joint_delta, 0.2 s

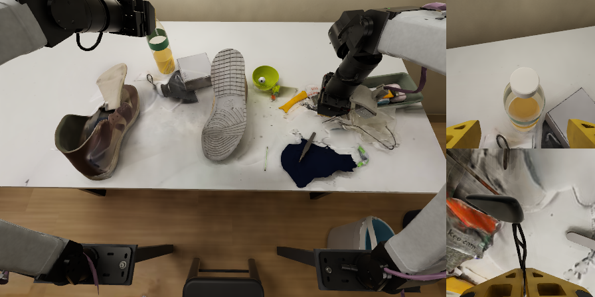R joints 8 117 89 -63 0 115, 377 -255 56, -1 0 -100, -96 29 1, 1. L joints -11 102 85 -19 -1 -1, 509 209 221, 79 -15 -59, -18 -98 1, 58. Camera 57 2 542, 39 1 -92, 2 -100 -1

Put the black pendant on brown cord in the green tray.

R484494568427500484499 L500500500500500500501
